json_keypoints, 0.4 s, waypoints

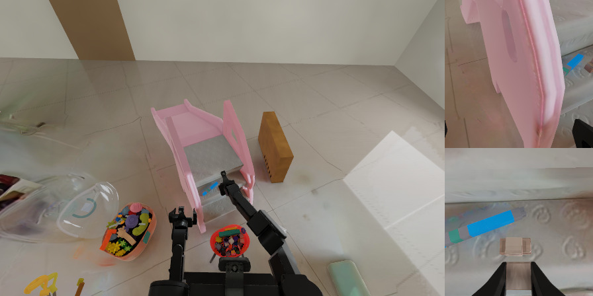R 639 20 417, 62 28 -73, 41 -91 1, 19. L 449 238 467, 93 2 -36, 1 -100 -3, 99. Camera -53 45 1550, 67 -1 -75, 0 -100 1
{"right": {"points": [564.5, -13.2, 504.9, 630.9, 37.8, 416.7, 647.2, 1.9, 417.0]}, "left": {"points": [337.4, 235.4, 509.6, 450.0, 178.2, 464.8, 448.7, 297.5, 468.4]}}

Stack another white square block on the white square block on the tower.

{"right": {"points": [566.2, -6.9, 511.0, 635.8, 40.0, 424.2, 646.8, 16.0, 424.1]}}
